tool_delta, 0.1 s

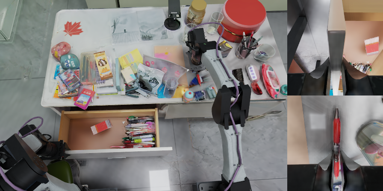R 259 878 504, 14 93 35, 97 -20 14, 11. L -352 967 122, 0 100 2, -3 -2 100, 17. Camera 1362, 0 92 39, 100 0 0

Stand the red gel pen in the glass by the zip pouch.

R503502469501502500489 L499494500502499500483
